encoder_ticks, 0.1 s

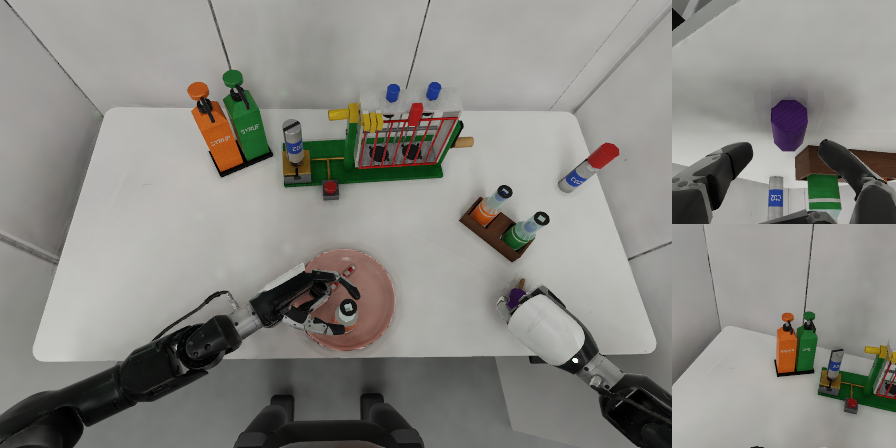R joints 26 -66 18 -20 -90 1 -17, 267 -374 42, 57 -34 -74, 51 86 -1, 47, tips 4 115 185, 6 185 179, 0 118 110, -25 125 117, -49 124 113. L joints -18 37 -61 -19 -30 2 8, 256 -34 115, -44 -90 0, 90 -44 -1, 47, tips 5 116 191, 5 181 186, 10 119 114, 34 124 118, 58 125 113. Camera 151 2 717, 40 -3 -92, -2 -100 3
2340,1300,2251,1823,1021,2061,1853,47,4,115,185,6,185,179,0,118,110,-25,125,117,-49,124,113,1845,2464,1356,1831,1710,2073,2134,47,5,116,191,5,181,186,10,119,114,34,124,118,58,125,113

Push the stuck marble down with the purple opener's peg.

2340,1300,2251,1823,1021,2061,1853,54,4,115,185,6,185,179,0,118,110,-25,125,117,-49,124,113,1842,2486,1368,1840,1694,2057,2111,54,5,117,191,5,181,186,10,119,114,34,124,118,58,125,113
